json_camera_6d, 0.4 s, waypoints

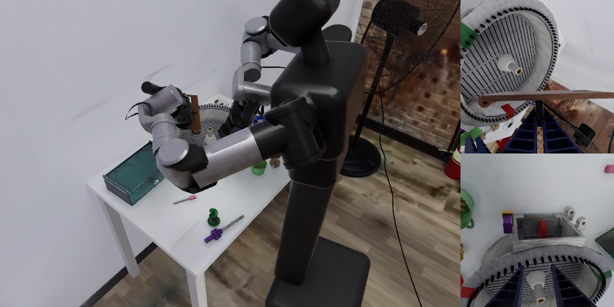R -8 -30 1326, -23 63 74, -91 13 -39, 34. L -145 -149 1297, 18 -2 98, -10 -99 0, 8. Camera 1044, 1 -72 -70
{"right": {"position": [-0.008, -0.030, 1.326], "rotation": [0.341, 0.768, -0.542, -0.911, 0.128, -0.392], "gripper": 0.034}, "left": {"position": [-0.145, -0.149, 1.297], "rotation": [-0.978, 0.103, 0.183, -0.105, -0.995, 0.002], "gripper": 0.008}}

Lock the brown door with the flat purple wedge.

{"right": {"position": [0.028, -0.002, 1.339], "rotation": [0.291, 0.671, -0.682, -0.957, 0.196, -0.215], "gripper": 0.029}, "left": {"position": [-0.145, -0.149, 1.297], "rotation": [-0.978, 0.103, 0.183, -0.105, -0.995, 0.001], "gripper": 0.000}}
